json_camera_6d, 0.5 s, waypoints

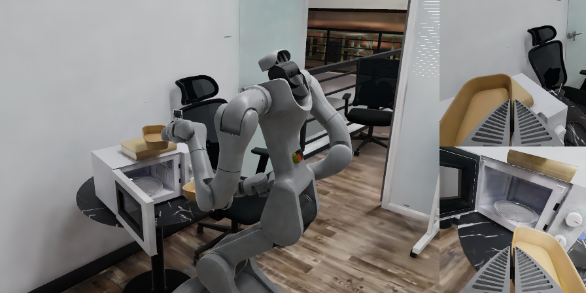R -95 217 1864, -80 19 58, 39 -56 73, 4. L -232 -53 1853, -28 2 96, 96 7 28, 3. Base. Camera 963, 0 -94 -34
{"right": {"position": [-0.095, 0.217, 1.864], "rotation": [-0.460, -0.805, -0.375, 0.394, -0.564, 0.726], "gripper": 0.004}, "left": {"position": [-0.232, -0.053, 1.853], "rotation": [0.058, -0.998, 0.039, 0.959, 0.067, 0.275], "gripper": 0.003}, "base": [0.000, 0.000, 0.000]}

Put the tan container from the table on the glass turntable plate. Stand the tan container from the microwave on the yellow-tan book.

{"right": {"position": [-0.108, 0.218, 1.856], "rotation": [-0.459, -0.804, -0.379, 0.396, -0.567, 0.722], "gripper": 0.003}, "left": {"position": [-0.240, -0.056, 1.866], "rotation": [0.054, -0.997, 0.055, 0.960, 0.067, 0.270], "gripper": 0.001}, "base": [0.000, 0.000, 0.000]}
